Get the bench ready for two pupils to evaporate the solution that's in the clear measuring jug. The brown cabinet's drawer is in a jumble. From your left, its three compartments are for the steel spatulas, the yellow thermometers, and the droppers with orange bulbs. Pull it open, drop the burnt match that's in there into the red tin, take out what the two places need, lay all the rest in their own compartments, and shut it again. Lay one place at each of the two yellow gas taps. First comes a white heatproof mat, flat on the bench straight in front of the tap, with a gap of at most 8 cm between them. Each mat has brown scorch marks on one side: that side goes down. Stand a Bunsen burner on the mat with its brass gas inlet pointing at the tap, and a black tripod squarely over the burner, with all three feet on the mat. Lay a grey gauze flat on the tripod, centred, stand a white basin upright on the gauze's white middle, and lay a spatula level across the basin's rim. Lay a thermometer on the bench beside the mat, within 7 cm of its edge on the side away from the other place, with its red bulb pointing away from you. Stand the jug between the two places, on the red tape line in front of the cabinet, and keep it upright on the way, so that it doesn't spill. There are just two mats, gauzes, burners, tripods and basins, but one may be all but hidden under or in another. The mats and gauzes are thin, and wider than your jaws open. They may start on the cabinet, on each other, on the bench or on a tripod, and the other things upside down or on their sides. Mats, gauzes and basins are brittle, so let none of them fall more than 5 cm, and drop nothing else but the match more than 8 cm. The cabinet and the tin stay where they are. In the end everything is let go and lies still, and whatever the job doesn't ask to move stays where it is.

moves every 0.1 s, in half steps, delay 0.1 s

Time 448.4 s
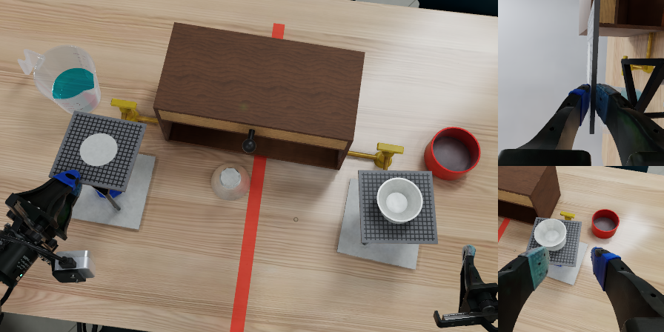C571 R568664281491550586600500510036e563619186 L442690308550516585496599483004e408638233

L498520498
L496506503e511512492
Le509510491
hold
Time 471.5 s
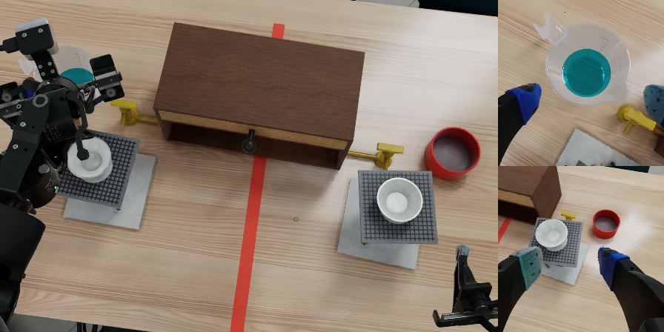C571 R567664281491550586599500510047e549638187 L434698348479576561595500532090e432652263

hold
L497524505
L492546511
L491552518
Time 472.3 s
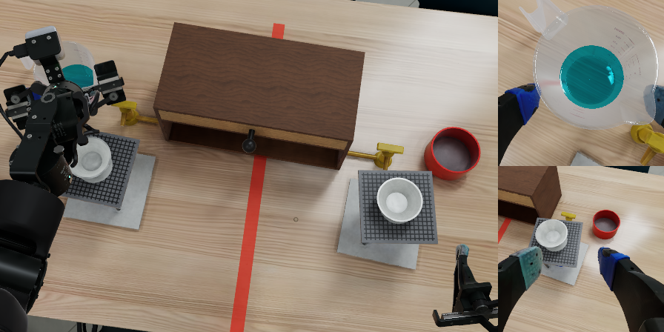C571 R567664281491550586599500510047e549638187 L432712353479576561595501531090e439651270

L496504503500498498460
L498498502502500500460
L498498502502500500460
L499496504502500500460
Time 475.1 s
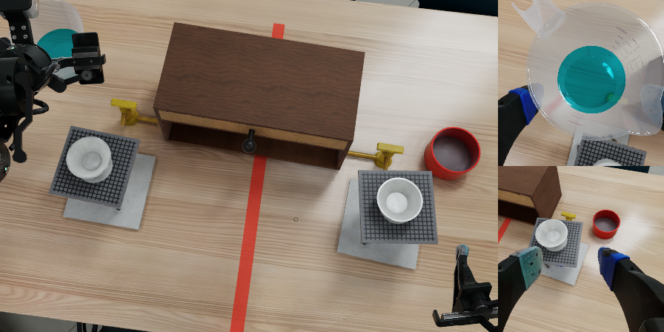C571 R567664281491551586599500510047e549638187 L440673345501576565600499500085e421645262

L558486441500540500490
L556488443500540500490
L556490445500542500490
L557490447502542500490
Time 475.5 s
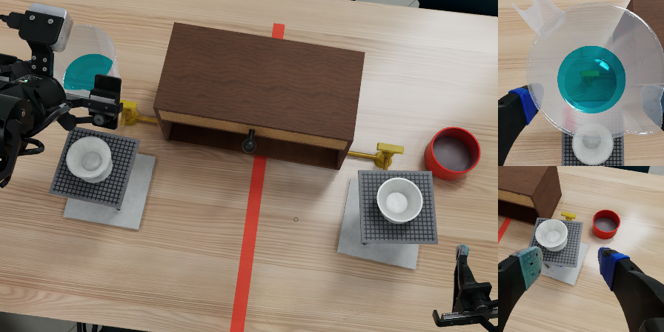C571 R567664281491551586599500510047e549638187 L452671333519577561596499471085e416644255

L559494448502540500490
L559496450502540500490
L561500450500540500490
L561502448500542500490
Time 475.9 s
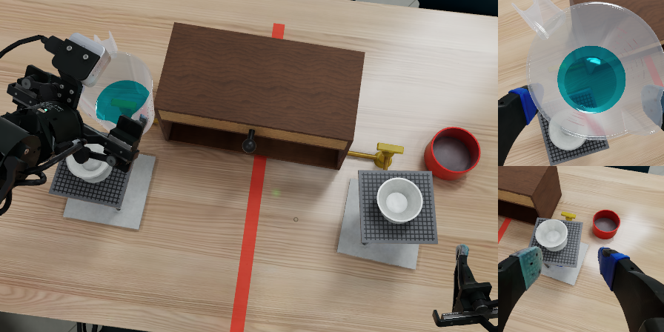C571 R567664281491551586599500510047e549638187 L463670323536576555584500445085e414643252

L563504448500542500490
L561504448500540500490
L563502448498542498490
L563502448498542498490
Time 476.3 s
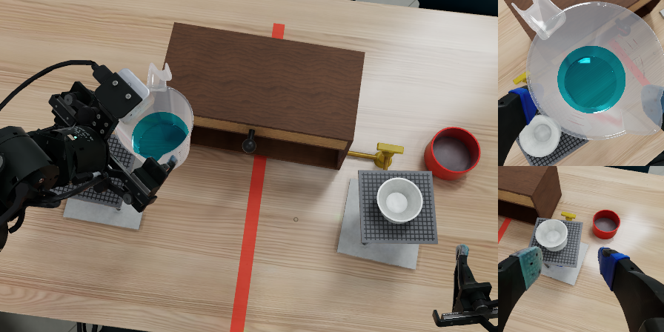C571 R567664281491551586599500510047e549638187 L475672312549577541564500423085e414643252

L563500452500540498490
L565500449502542498490
L565504449502542500490
L563508450500542500490
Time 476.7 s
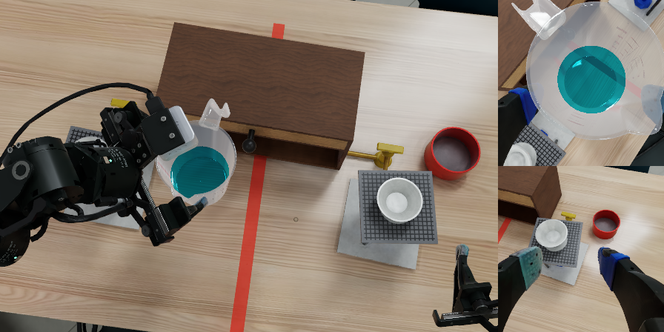C571 R567664281491551586599500510047e549638187 L488673301559577524539499408085e417645254

L557536461500534500490
L551562474500526500490
L534584485496514501490
L525590494496506499490
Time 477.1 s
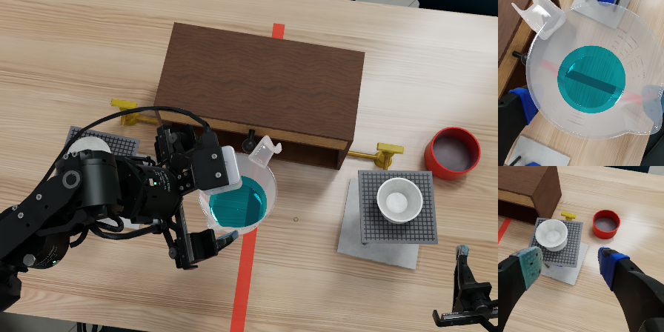C571 R567664281491551586599500510047e549638187 L498682296564575514520502402085e423650256

L513594506
L512588512
L506584523496496501490
L502580528496494501490e522502525
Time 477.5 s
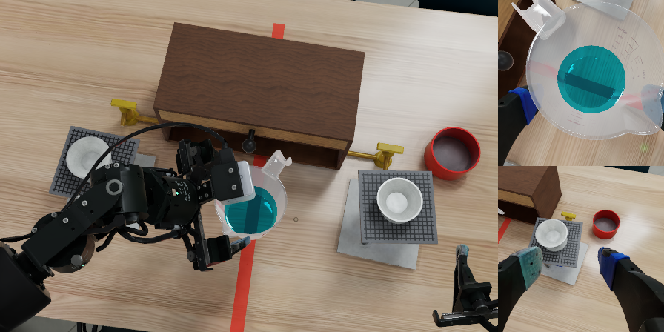C571 R567664281491551586599500510047e549638187 L501699299564575514520501402085e428653256

L501568522e514498528
L498558514
L500542502
L500528500
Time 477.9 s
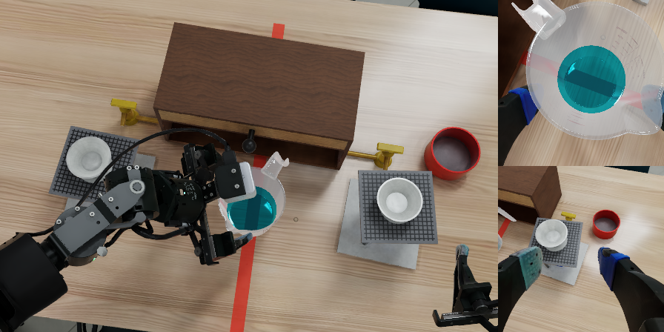C571 R567664281491551586599500510047e549638187 L501711302563576514522500402085e431654259

L502512500498500500514
L502504500498500500509e500496510
L502502500498500502507e498494510
L498504500
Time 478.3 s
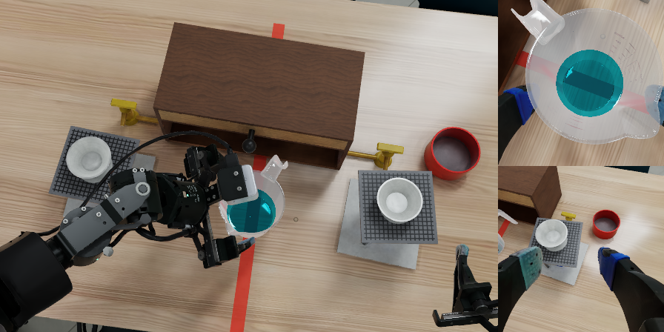C571 R567664281491551586599500510047e549638187 L502711302564575514521500402092e432654259

L496506501
L496506499
L475474496
L458440490
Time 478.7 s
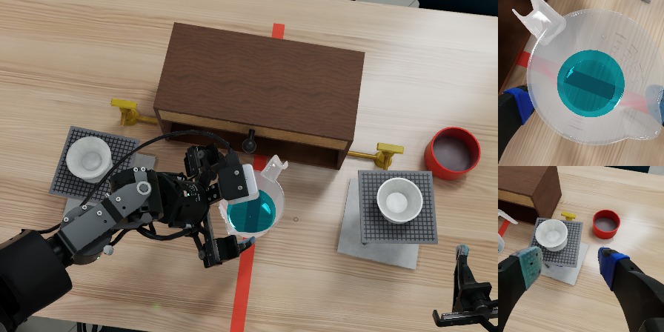C571 R567664281491551586599500510047e549638187 L500710302563577513522499402092e429652259

L454422493
L462426488
L480458491
L497486494e486486504
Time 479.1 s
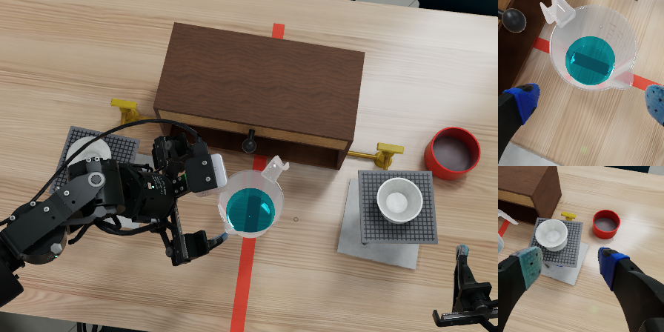C571 R567664281491551586599500510047e549638187 L491698301562577515522501403092e420647258

L503498493e495492505
L501498496
L502496502
L504496501
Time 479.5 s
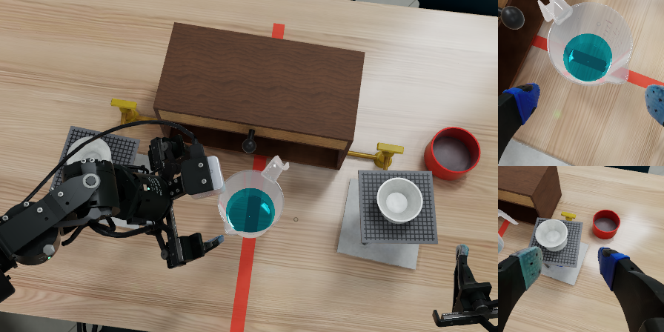C571 R567664281491551586599500510047e549638187 L491698300563577513522499402092e419646258

hold
hold
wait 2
L505496507502484498493
L508492515502468498493
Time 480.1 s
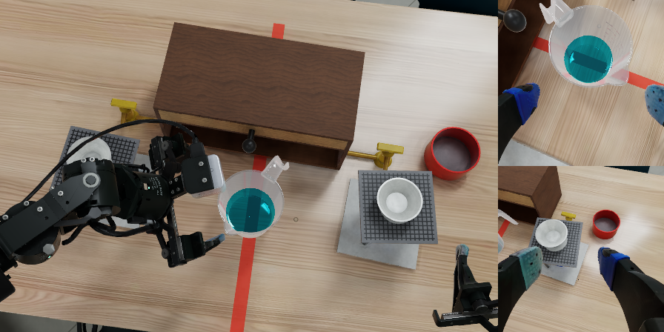C571 R567664281491551586599500510047e549638187 L492697302563576518526501404090e420647257

L512488514502458498485
L517482520503448495489
L519480521503446493483
L519482519503446493488
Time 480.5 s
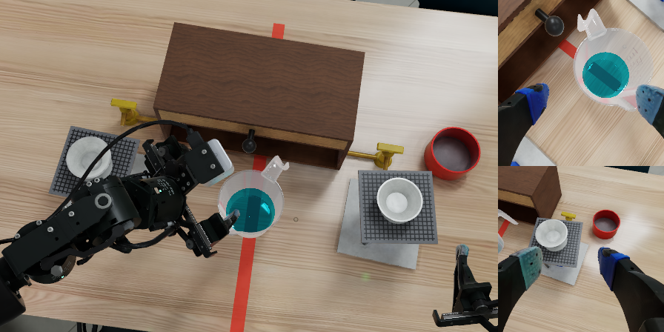C571 R567664281491551586599500510047e549638187 L495694306554574540559501419070e423651254

L517482522503446495483
L517482522501446496488
L517482522501446496483
L517484520501446496488
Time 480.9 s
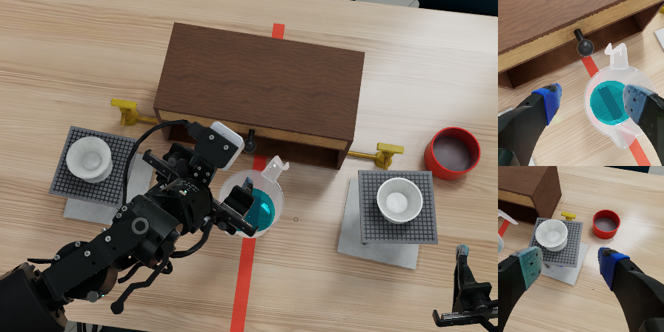C571 R567664281491551586599500510047e549638187 L497689312534571561587501450048e433657251

L518506524501466496492e574528479
L517528532500482498500e565520478
L499530520496490503500
L495518505
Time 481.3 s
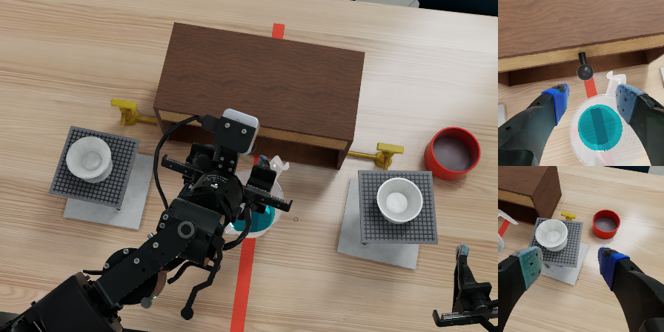C571 R567664281491551586599500510047e549638187 L501691316526570566594498465041e444661249

L494506501
L494506501
L494504501
L494504501
L496504501
hold
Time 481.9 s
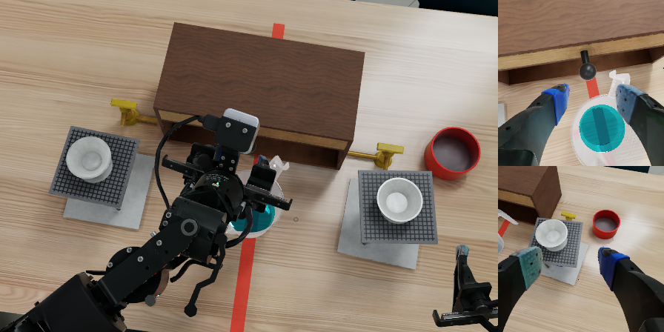C571 R567664281491551586599500510047e549638187 L501691317525570567594499465041e445661249

hold
hold
L504518514
L511536529
L512540528
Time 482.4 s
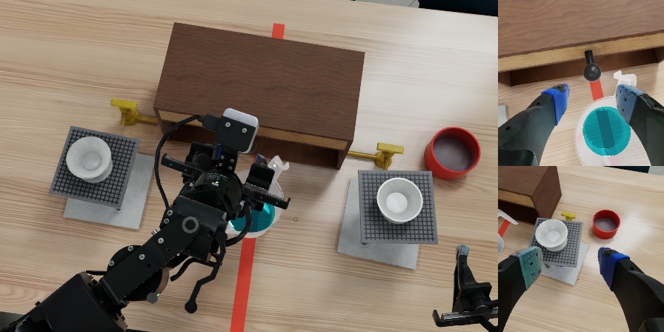C571 R567664281491551586599500510047e549638187 L501696319524571567594501465041e446661249

L510528527500498498500
L504516516500498498468e518502501
L503504504498498500468
L504498501500498500483
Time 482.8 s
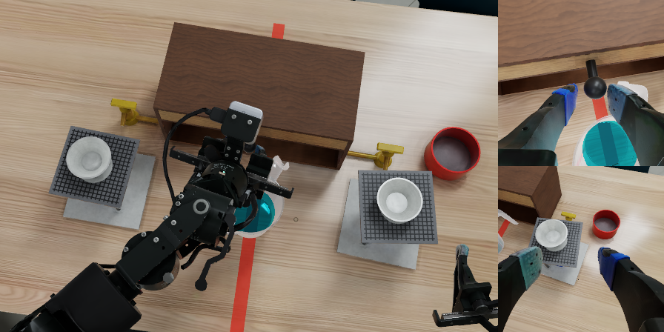C571 R567664281491551586599500510047e549638187 L502699322525571566594500465020e449661251

L501496504502498500490
L500498502500498500490
L500498502500498500490
hold
hold
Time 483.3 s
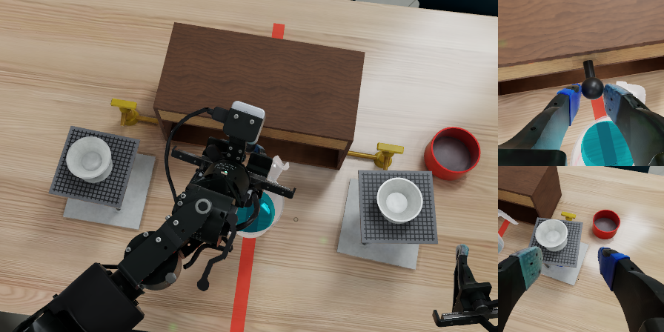C571 R567664281491551586599500510047e549638187 L502699322524571566594500466020e450661250

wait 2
L496500472
L490500447
L487496431
L489496427
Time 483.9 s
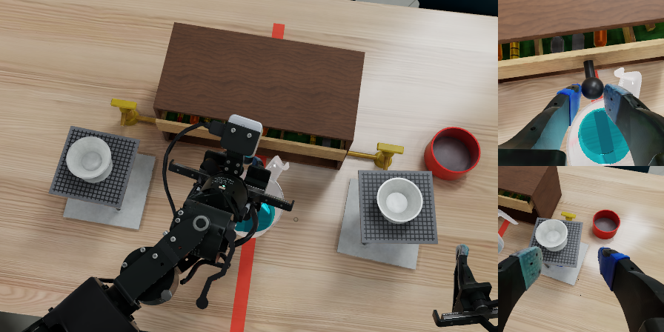C571 R567664281491551586599500510047e549638187 L501699314523571567594500467020e448662244

L488496423e482498424
L486496423e487492417
L487498431
L491498439
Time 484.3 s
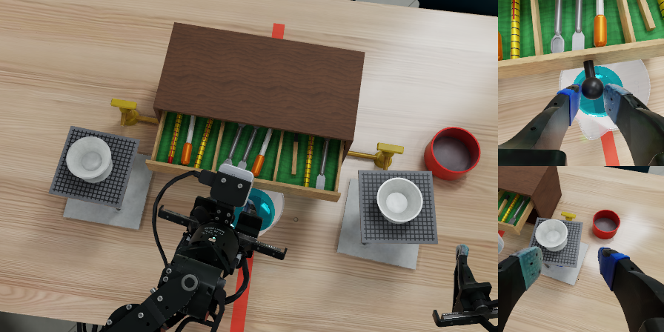C571 R567664281491551586599500510047e549638187 L498699300523571567594500467020e444661231

L493498455
L495498468e503488455
L500498484500502498517e509492466
L499498494500502500517
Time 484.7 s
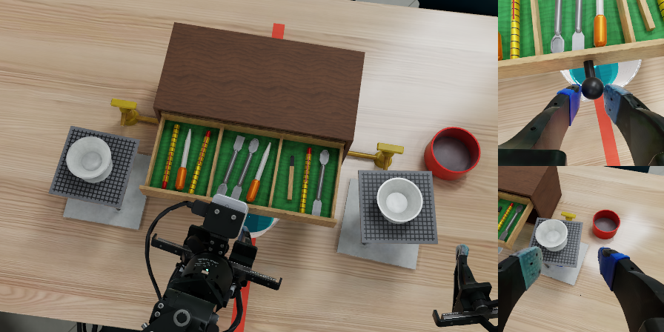C571 R567664281491551586599500510047e549638187 L497699293523571567595500467024e443659224

L502496498500502500511
L502496500
hold
hold
